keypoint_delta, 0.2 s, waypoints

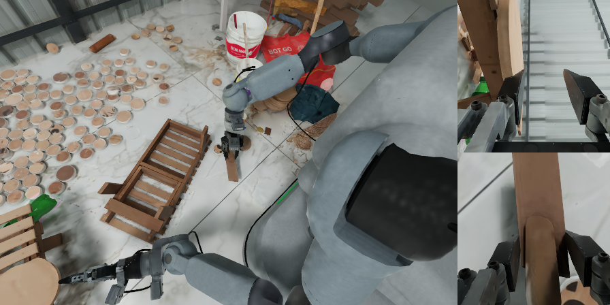R 119 870 427, 5 91 -40, -99 0 -12, 42. L -338 709 -37, -98 0 -20, 0 -100 0, 37. Camera 933, 11 88 46, 99 -13 0

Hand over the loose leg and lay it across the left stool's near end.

R499498501486500497515500501 L501500500499497498500506499
